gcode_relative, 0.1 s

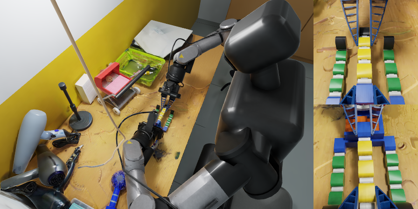R 341 -61 49, -4 73 -68, 100 5 0, 18. L 336 35 52, 5 -90 -44, -100 -6 1, 18. Camera 118 469 866, 27 -53 -81, -89 -45 0

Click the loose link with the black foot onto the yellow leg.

T1 G91 G1 X-0.2 Y1.8 Z0.7 A-0.2 B-0.1 C0.0 S0.0
T2 G91 G1 X0.0 Y0.0 Z0.0 A-0.1 B0.1 C0.0 S0.0
